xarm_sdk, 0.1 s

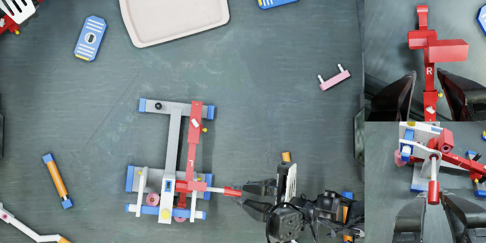R -108 -112 88, 13 87 -47, 97 -3 22, 15. L 281 309 49, 11 -15 -98, -82 -57 0, 30. Camera 3 6 871, 3 -2 -100, 0 -100 2
right.set_servo_cartesian([-108.0, -111.6, 88.3, 154.6, -58.9, 110.4])
right.set_gripper_position(209)
left.set_servo_cartesian([281.0, 309.4, 48.6, -180.0, -10.7, -55.1])
left.set_gripper_position(424)

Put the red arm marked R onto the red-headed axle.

right.set_servo_cartesian([-107.8, -111.8, 88.2, 154.7, -58.9, 110.3])
right.set_gripper_position(0)
left.set_servo_cartesian([280.0, 304.2, 40.9, -180.0, -10.7, -55.2])
left.set_gripper_position(435)
